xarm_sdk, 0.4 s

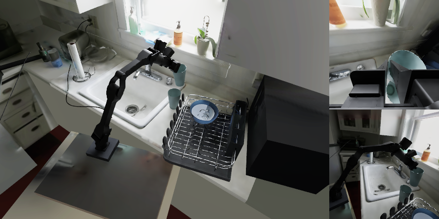R 509 -295 291, 64 -53 -56, -58 -81 10, 5. Camera -546 -543 1000, 67 20 -71, 29 -96 0
arm.set_servo_cartesian([509.0, -295.4, 290.7, 169.6, -55.6, -26.9])
arm.set_gripper_position(45)

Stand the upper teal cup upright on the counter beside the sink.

arm.set_servo_cartesian([539.4, -310.6, 226.8, 168.4, -52.1, -21.1])
arm.set_gripper_position(0)
